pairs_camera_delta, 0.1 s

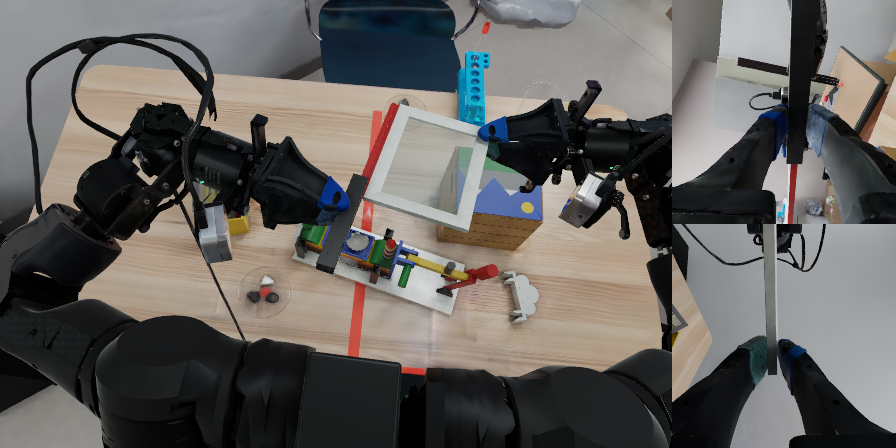R 160 -92 522, -100 -5 -5, 7 -54 -84, 6. L 6 -15 460, 91 36 -18, -5 54 84, 12. Camera 863, 0 -39 -92

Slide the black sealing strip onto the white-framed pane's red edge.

R: position x=+0 y=+2 z=-5 rotation rx=-0.1 ry=+0.0 rz=+0.5 grip=-6 | L: position x=+2 y=-4 z=+3 rotation rx=+0.0 ry=+0.0 rz=-0.1 grip=-12
